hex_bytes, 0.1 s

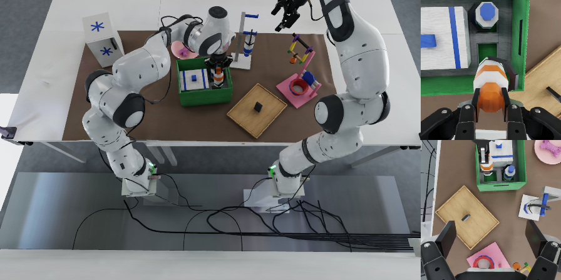R 265 686 769, -44 90 -3, -7 0 100, 86. L 49 944 734, 5 100 3, 99 -5 9, 29. Camera 1193, 1 93 36, 100 -1 0

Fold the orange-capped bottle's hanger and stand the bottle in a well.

8008008008008008000668028058308027F9800FFF
